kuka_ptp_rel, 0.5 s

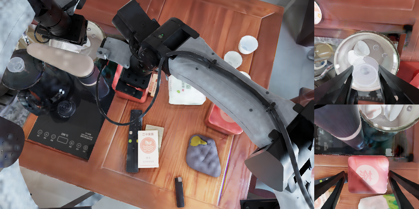R joints 42 138 127 -58 -13 -28, 387 89 88, 11 41 -90, 95 -30 -2, 98. L joints -9 132 124 -69 -2 6, 496 239 104, 22 -1 -97, -25 -97 -5, 54. Camera 163 30 626, 25 -3 -97, -4 -100 2

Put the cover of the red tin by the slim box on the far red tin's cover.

R: PTP_REL {A1 -0.02, A2 0.35, A3 0.10, A4 0.21, A5 -0.01, A6 -0.02}
R: GRIP(98.2)
L: GRIP(49.3)
